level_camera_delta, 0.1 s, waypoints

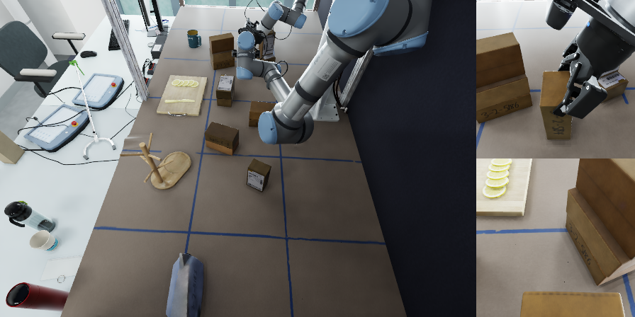R 56 871 1387, -50 86 3, 7 0 100, 84. L 55 790 1235, 4 71 70, 100 0 -5, 87. Camera 1003, 1 82 57, 100 -1 0

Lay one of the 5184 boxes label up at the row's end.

R500480500500500500460 L500500499499499501501
